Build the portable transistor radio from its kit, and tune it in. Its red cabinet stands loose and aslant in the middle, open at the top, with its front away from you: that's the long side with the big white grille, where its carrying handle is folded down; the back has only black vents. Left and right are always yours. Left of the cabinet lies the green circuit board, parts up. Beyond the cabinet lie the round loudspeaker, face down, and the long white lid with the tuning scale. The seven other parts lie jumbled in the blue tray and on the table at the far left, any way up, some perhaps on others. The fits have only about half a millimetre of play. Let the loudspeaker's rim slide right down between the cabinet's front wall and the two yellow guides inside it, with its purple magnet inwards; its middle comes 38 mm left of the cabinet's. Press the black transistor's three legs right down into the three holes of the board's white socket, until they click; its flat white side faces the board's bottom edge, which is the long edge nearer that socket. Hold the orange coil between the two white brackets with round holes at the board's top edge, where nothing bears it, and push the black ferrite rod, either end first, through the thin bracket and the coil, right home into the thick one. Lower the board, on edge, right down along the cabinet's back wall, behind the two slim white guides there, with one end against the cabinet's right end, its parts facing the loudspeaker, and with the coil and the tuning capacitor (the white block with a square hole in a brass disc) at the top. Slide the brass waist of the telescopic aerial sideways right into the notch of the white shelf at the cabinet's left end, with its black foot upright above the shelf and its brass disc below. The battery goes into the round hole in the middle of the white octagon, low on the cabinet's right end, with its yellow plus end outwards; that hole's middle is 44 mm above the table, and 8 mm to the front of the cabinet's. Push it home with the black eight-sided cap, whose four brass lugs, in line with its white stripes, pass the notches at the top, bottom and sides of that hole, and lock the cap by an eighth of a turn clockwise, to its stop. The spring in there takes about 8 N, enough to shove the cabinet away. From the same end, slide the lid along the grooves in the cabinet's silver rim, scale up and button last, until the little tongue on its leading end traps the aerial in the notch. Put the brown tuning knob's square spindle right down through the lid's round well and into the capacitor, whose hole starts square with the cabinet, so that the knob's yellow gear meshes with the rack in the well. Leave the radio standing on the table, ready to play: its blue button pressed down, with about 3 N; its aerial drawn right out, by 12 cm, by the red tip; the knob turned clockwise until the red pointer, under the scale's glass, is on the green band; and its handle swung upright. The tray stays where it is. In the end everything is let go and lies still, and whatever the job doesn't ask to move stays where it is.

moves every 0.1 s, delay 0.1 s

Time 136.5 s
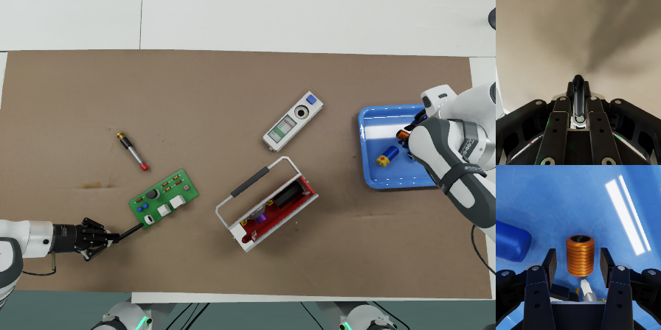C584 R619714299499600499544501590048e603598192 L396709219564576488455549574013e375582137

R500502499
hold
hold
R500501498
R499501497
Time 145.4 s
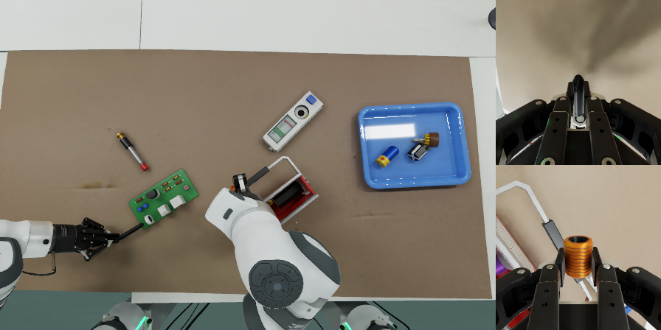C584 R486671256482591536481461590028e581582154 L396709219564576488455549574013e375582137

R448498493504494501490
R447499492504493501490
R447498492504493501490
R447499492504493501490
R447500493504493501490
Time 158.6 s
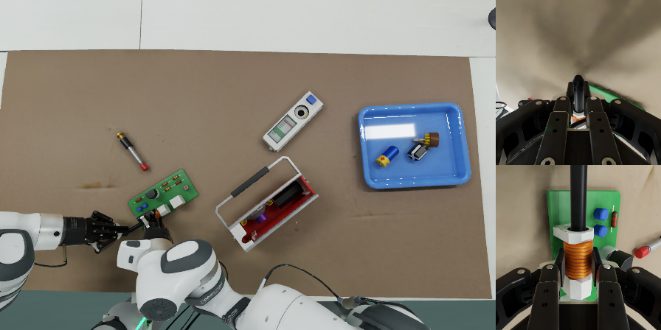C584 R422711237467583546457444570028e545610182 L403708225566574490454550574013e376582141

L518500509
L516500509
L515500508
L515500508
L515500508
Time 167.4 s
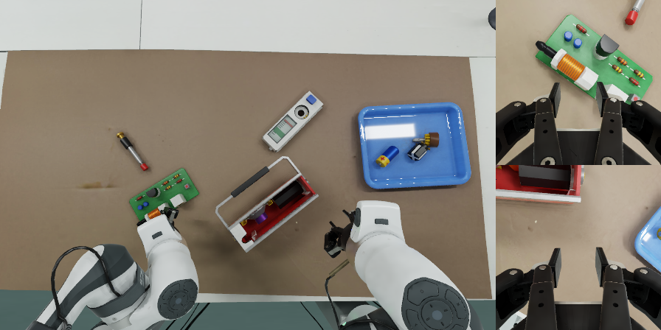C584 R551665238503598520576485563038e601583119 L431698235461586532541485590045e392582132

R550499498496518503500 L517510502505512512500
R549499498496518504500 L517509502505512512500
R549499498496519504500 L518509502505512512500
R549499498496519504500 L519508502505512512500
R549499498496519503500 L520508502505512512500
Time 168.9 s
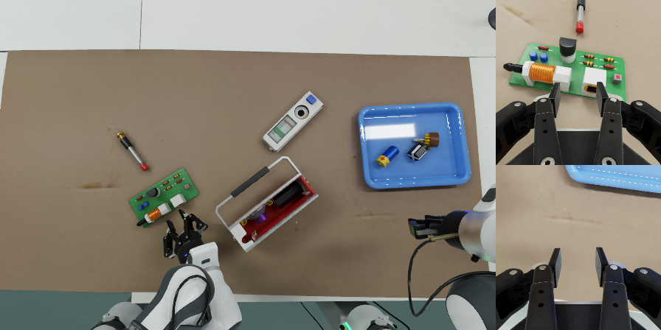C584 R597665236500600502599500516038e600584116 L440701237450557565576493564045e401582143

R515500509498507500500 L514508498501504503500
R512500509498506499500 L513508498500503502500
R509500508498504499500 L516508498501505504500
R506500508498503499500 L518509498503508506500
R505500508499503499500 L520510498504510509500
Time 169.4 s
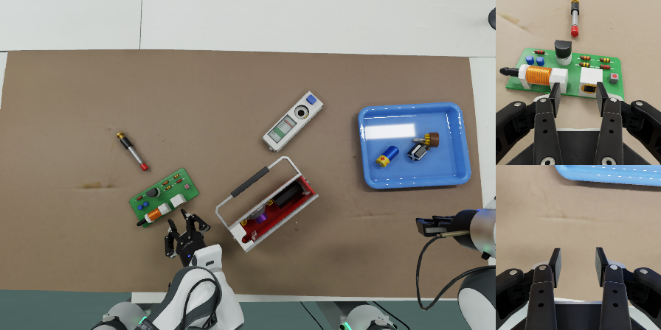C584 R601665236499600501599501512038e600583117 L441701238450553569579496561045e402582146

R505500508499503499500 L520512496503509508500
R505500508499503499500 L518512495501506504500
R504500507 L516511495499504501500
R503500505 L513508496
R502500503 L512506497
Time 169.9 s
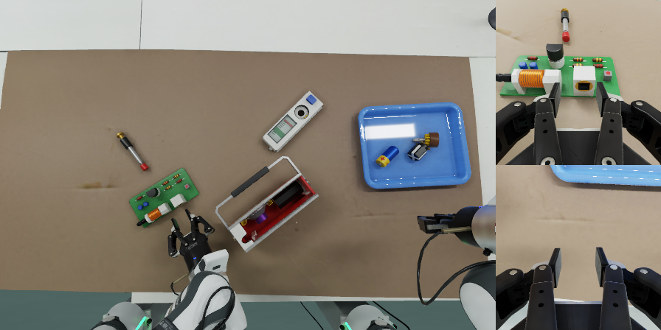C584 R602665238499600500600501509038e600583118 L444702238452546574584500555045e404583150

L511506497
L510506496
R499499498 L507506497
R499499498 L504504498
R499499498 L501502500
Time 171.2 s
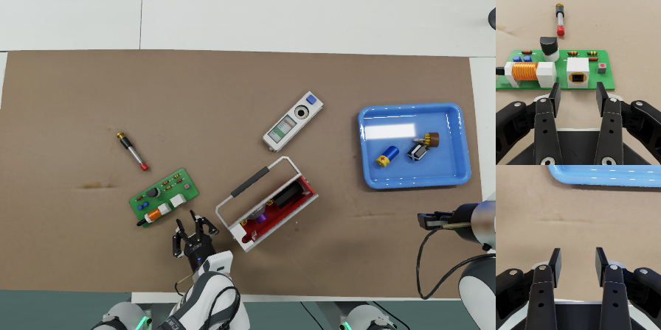C584 R602665239500600499600500509038e599582120 L447704237453547575585500553045e405584153

R500500498 L487511517
R500500498 L484516517
R500500498 L486518516498500500500
R500500498 L488517514
R500501498 L491515511
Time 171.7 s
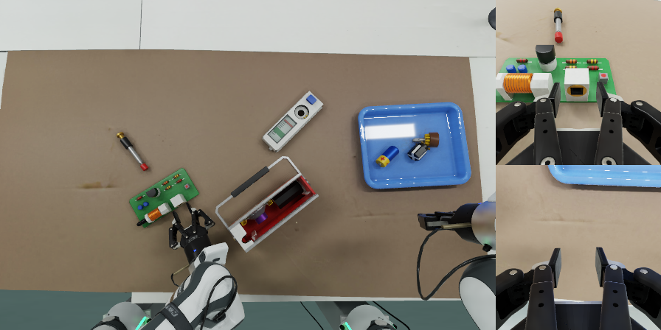C584 R602665239500600500600500509038e599582120 L443705243453545576585500552045e405584157

L493513509
L494511508
L495510508
L495510509
L495511509
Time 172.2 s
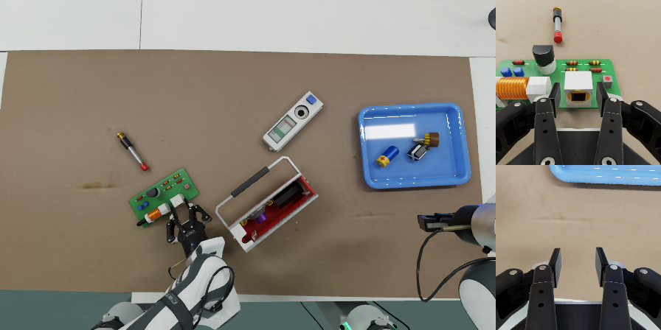C584 R602665238500600500600500509038e599582119 L441708246453544576585500552045e406585160

L495511508498500498500
L497510506498500498500
L498509504498499498500
L499507503497499498500
L499506503
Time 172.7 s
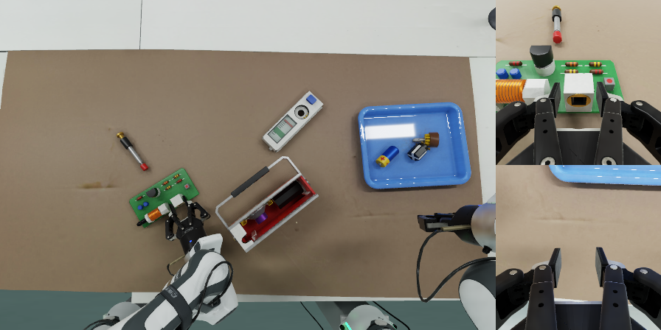C584 R602665238500600500600500509038e599582119 L439709248453544577585500552045e406585162

L499505502
L498506502
L498505501
L498503501
hold
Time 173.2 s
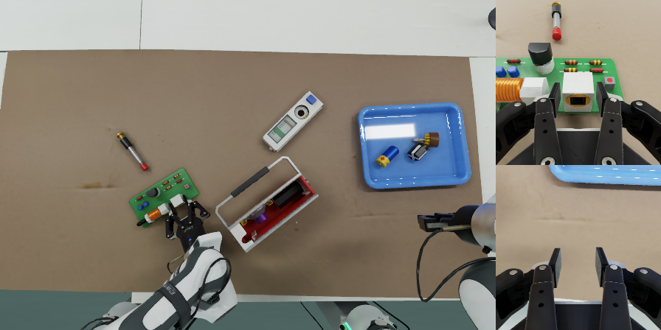C584 R602665238500600500600500509038e599582119 L439710248454546575585499553045e405586163

hold
hold
hold
L501500500500501501460
L501500500500501501460
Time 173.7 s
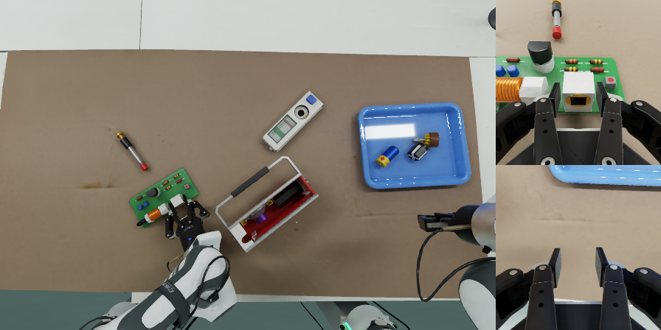C584 R602665238500600500600500509038e599582119 L439711248454547575585499553043e405586163

L501500500500501501460
L501499500500501501467
L501499500500501501467
L501499500500501501467
L501499500
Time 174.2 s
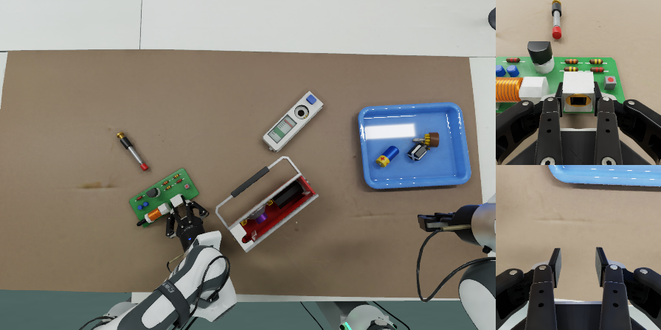C584 R602665238500600500600500509038e599582119 L439711248454547575585499553033e405586163

L501499500
L501500499
L501500499
L500487499
L500474499
L501460499500500499490
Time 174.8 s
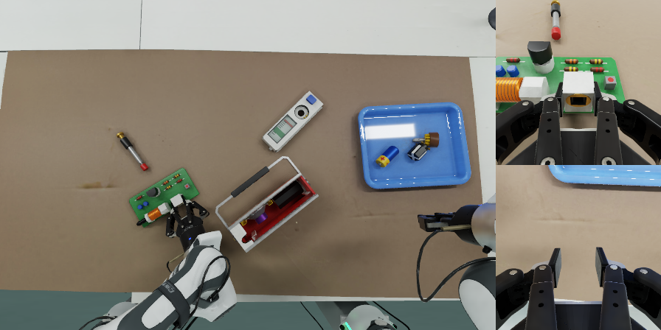C584 R602665238500600500600500509038e599582119 L439711249454547575586501552033e405585162

L499446498499499498490
L499432498496497494490
L499423499494497491490
L502423499491497488490
L504427498489497486490
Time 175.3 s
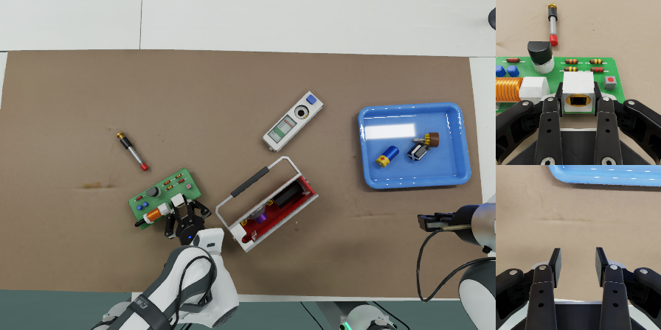C584 R602665238500600500600500509038e599582119 L443699249456557569586504552033e401583150

L506436495487497485490
L508444495486497484490
L509450495484497484490
L511453495483497483490
L512454495483496483490
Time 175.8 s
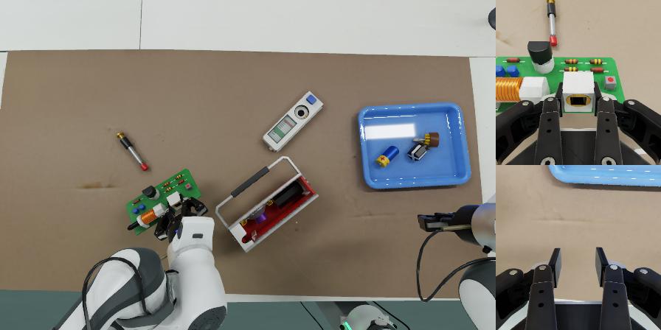C584 R602665238500600500600500509038e599582119 L446681249465577554585502553033e394582135

L511454494483496484490
L507463494488496489490
L504473493493497493490
L502483492497497495490
L502490490499497496490
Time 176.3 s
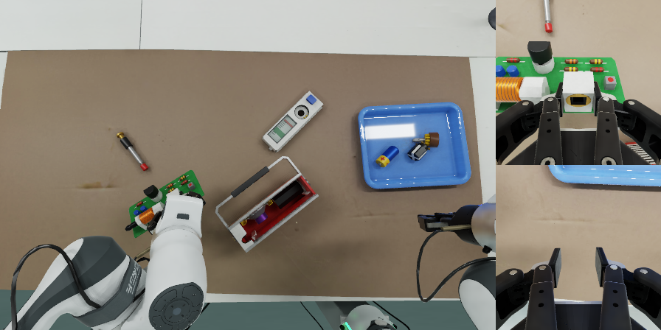C584 R602665238500600500600500509038e599582119 L449670250475589539584500554033e390581136

L501491491499497497490
L500491491499497497490
L499491493500497497490
L498491495501498498490
L497493497
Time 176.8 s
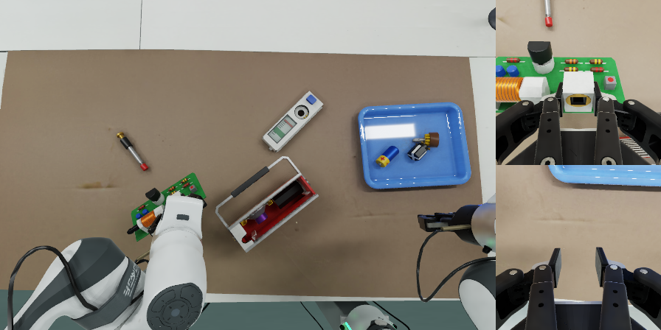C584 R602665238500600500600500509038e599582119 L450669248477590537584499555033e390582135

L497496497
L498500498
L499503499
L499504499
L500504500
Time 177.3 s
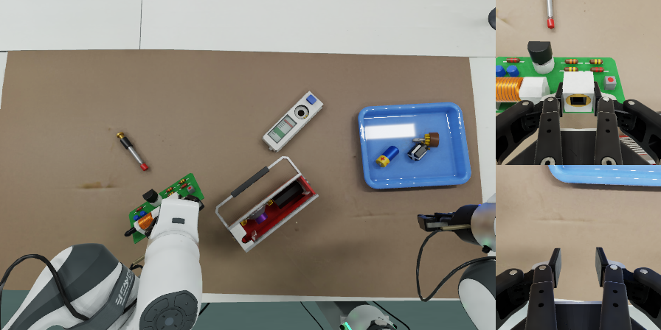C584 R602665238500600500600500509038e599582119 L450667248477590538583498556033e389582133

L501502500
L501501501
L502500502
L502500502
L502500502
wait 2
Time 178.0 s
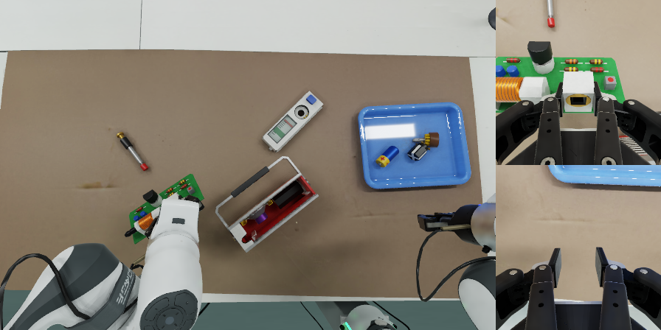C584 R602665238500600500600500509038e599582119 L450668247477590538583498555033e389582133

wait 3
L511482501497499498490
L522463501494499496490
L536447501490499494490
L546440502487501493490
L552455504484502492490
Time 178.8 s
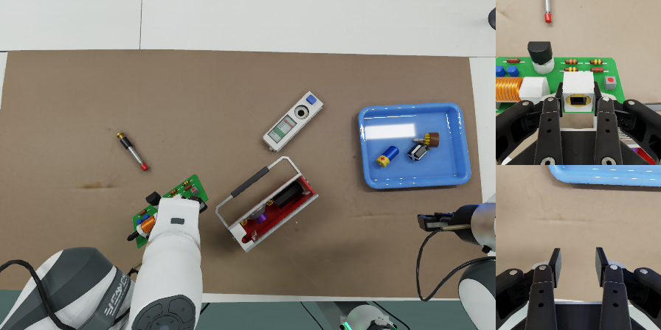C584 R602665238500600500600500509038e599582119 L455658246481592534581495558033e389582135

L556474507482502491490
L554491510481502492490
L555502512480502492490
L556505511480502491490
L554505510481502491490
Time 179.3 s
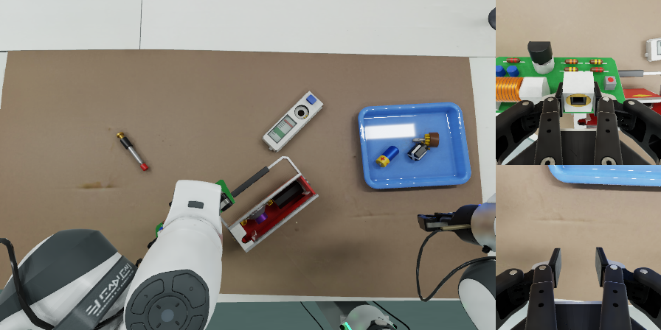C584 R602665238500600500600500509038e599582119 L472647245493598518580495559033e394582145

L554503509481502491490
L554502507481502490490
L552501507482502490490
L553502507481502490490
L554503507481503490490
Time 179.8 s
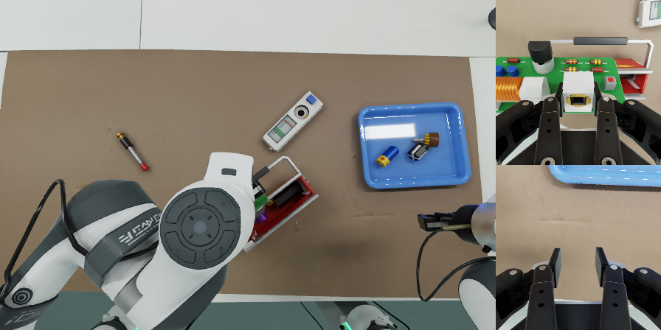C584 R602665238500600500600500509038e599582119 L490648246506600499579496561033e403585161

L552504507482503490490
L554508507482502490490
L554512506481502489490
L551513506482502490490
L539511506486501492490
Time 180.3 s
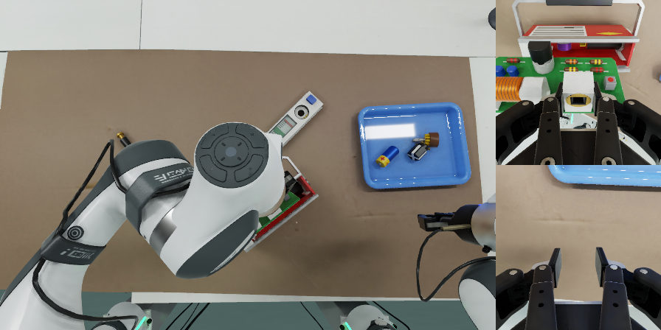C584 R602665238500600500600500509038e599582119 L507649246518596480579498561033e411591174

L531514506488501494490
L525515504490501495490
L521515502491501495490
L519514501491500496490
L517513501492500496490
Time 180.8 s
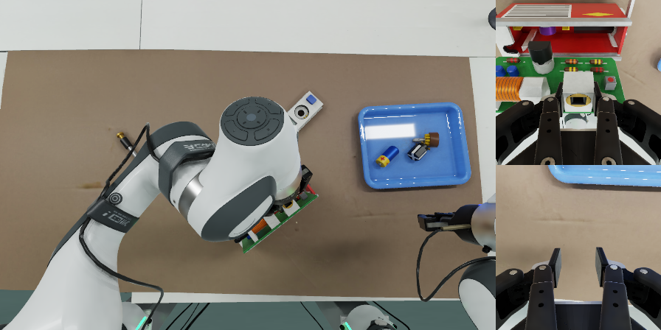C584 R602665238500600500600500509038e599582119 L516654247523593471579499561033e416597182

L515511502493500496490
L514511503494500496490
L514510503494500496490
L514510504494500496490
L514510504495500496490
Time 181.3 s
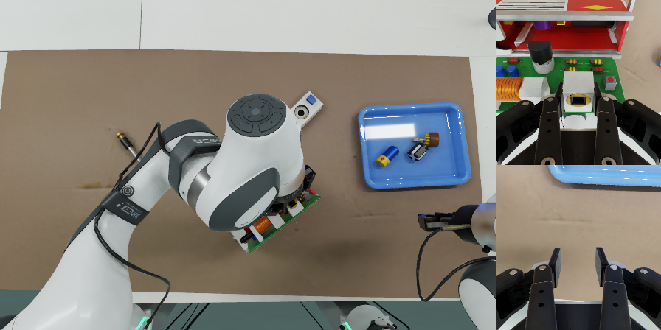C584 R602665238500600500600500509038e599582119 L519657246525591467579500561033e417599184

L513509504495500497490
L511507504496501497490
L509505503496501497490
L508503503496501497490
L507503503496500497490
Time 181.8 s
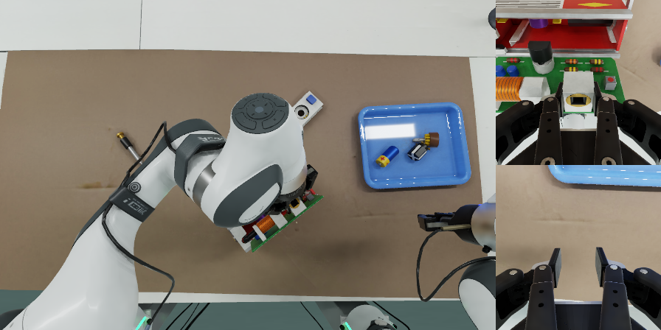C584 R602665238500600500600500509038e599582119 L521659247526590466579501561033e418600186

L507503503496500497490
L505504503497501498490
L503504503
L501502502
hold
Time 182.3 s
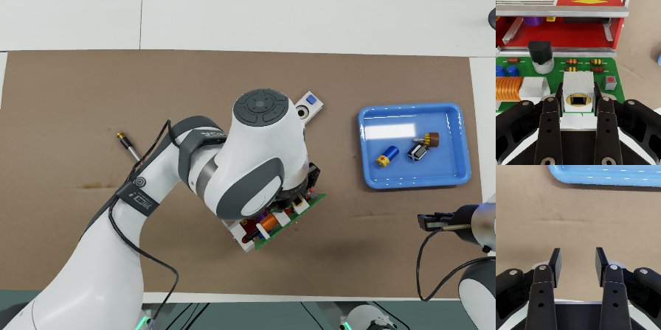C584 R602665238500600500600500509038e599582119 L523660248528589464579500561033e419602188

L498497499
L497497498
L497498498
L497499498
L497500498
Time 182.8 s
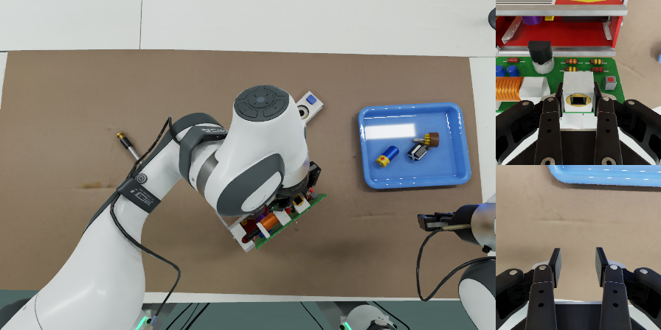C584 R602665238500600500600500509038e599582119 L523660248528588462580501560033e420603189

L498500498
L498500499
L498500499
L498503499
L498506499
L498507499
L498509500
L498510501
L499509502
L500507502
L500505502
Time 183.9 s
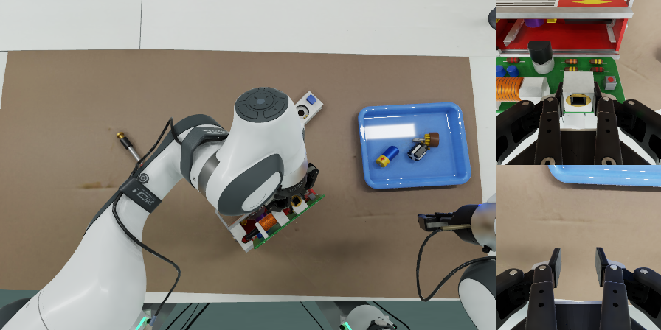C584 R602665238500600500600500509038e599582119 L522662247527588461580502560033e419603189

L501503502
L501502502
L501502502
L500502501
hold
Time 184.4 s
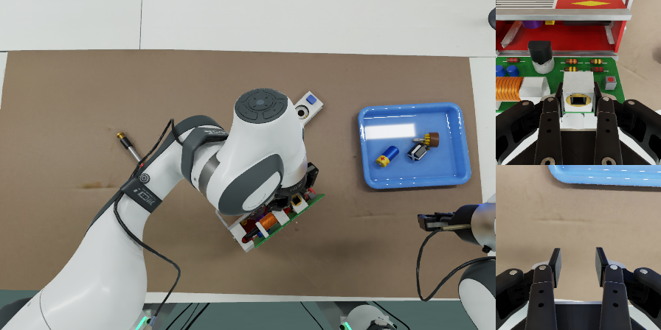C584 R602665238500600500600500509038e599582119 L523663248527588462580501560033e419603189

hold
hold
hold
hold
hold
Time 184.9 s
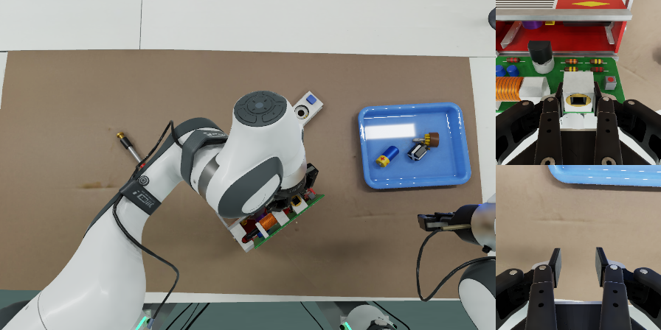C584 R602665238500600500600500509038e599582119 L522663247528589463580501560033e419602188

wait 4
L502502500
L502505500
L502508500
L502511500
L502511500
L503510500
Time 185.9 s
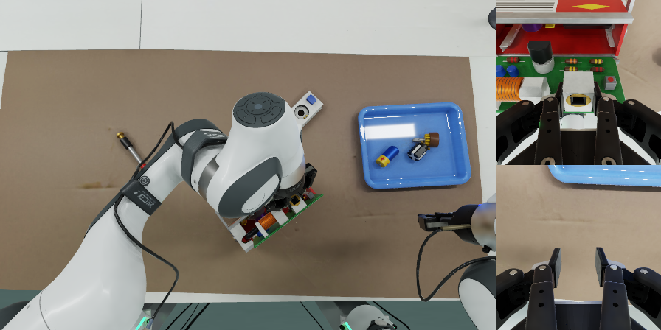C584 R602665238500600500600500509038e599582119 L522665248527589463580501560033e419602188

L503510499
L503510499
L503511500
L503511500
L503508500
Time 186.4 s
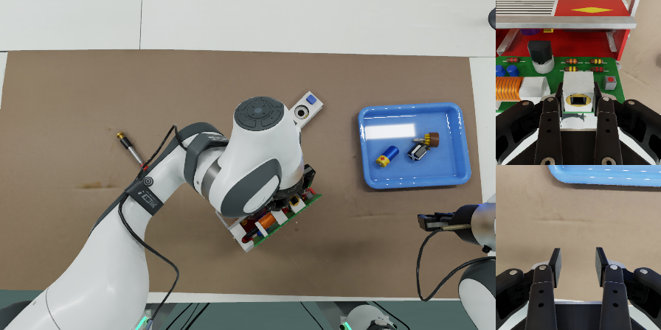C584 R602665238500600500600500509038e599582119 L522669247528589463580501561033e419602188

L503508500
L503509500
L503508501
L503509501501500500490
L504509501
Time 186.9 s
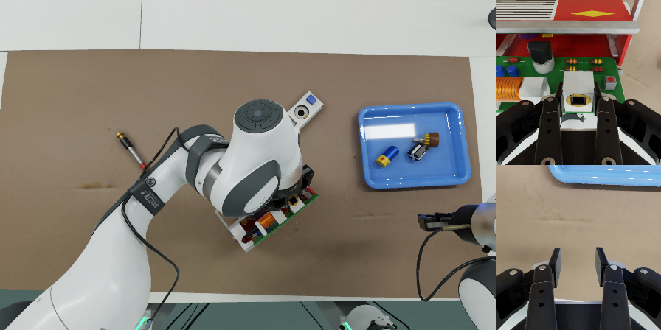C584 R602665238500600500600500509038e599582119 L522671247528589463580501561033e419602188

L504508500
L503506500
L503504500
L503502500
L502502500
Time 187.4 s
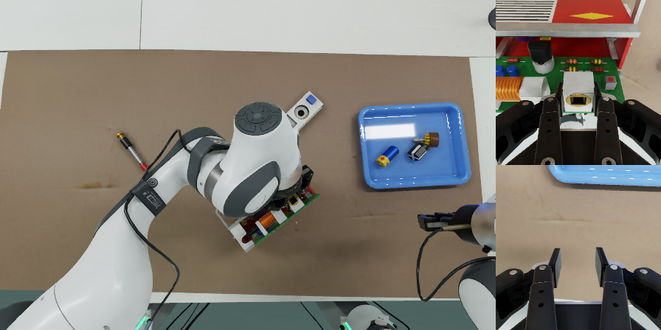C584 R602665238500600500600500509038e599582119 L523673247528589463579500561033e419602188

L502502500
L502502501
L501501501
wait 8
L501506501
L501512501
L501517501
L501522501
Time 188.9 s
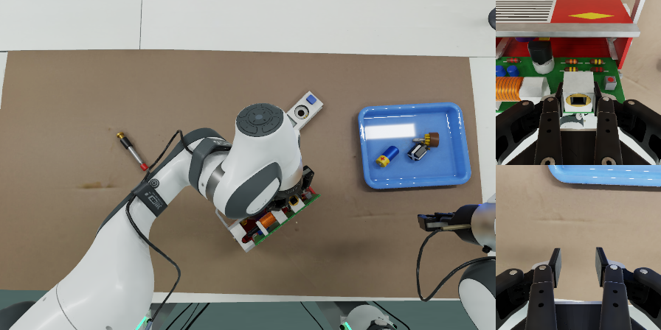C584 R602665238500600500600500509038e599582119 L523674247528589464579500561033e419602188

L500523500
L499520500501500499490
L499516500
L499509499
L499507499
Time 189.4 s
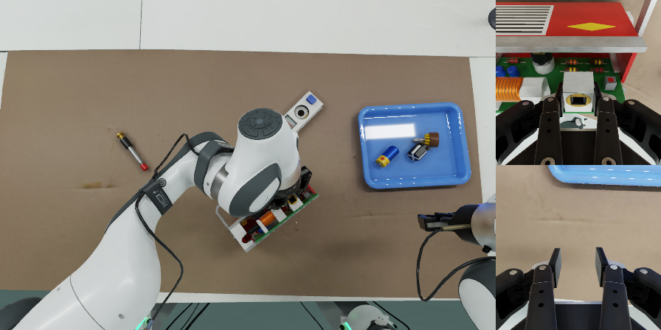C584 R602665238500600500600500509038e599582119 L523681248528589464579500561033e420603189

L499507499
L499508499
L499509499
L499506499
L499504500
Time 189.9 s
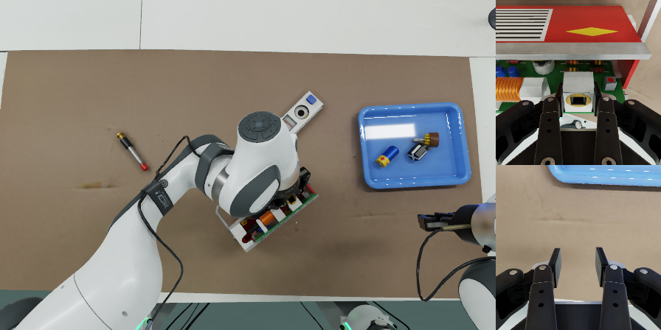C584 R602665238500600500600500509038e599582119 L523684248528589464580499561033e420603189

hold
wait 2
L500508500
L500515500
L500520500
L500522500
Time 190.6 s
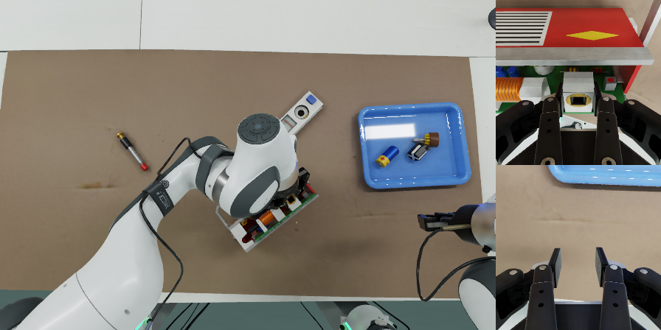C584 R602665238500600500600500509038e599582119 L523686248528589465579499561033e420604189

L500522500
L500518499
L500517499
L500514499
L500512499
